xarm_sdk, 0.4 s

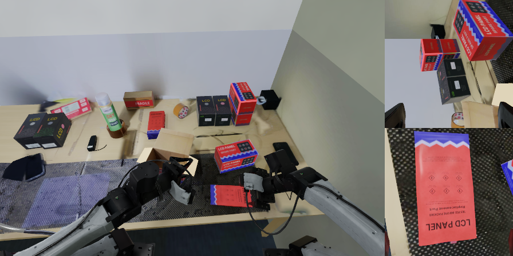R 208 -158 124, 21 46 -86, 98 -6 21, 98. L 221 83 248, 66 -68 -32, -29 16 -94, 74. Camera -106 49 810, 68 3 -73, 4 -100 -1
right.set_servo_cartesian([208.3, -157.9, 123.7, 166.6, -27.6, 92.9])
right.set_gripper_position(844)
left.set_servo_cartesian([221.3, 82.7, 247.5, -108.7, -5.2, -134.3])
left.set_gripper_position(644)

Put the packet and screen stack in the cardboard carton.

right.set_servo_cartesian([205.9, -167.7, 97.1, 166.9, -24.4, 94.1])
right.set_gripper_position(849)
left.set_servo_cartesian([221.3, 82.7, 247.4, -108.7, -5.1, -134.3])
left.set_gripper_position(646)
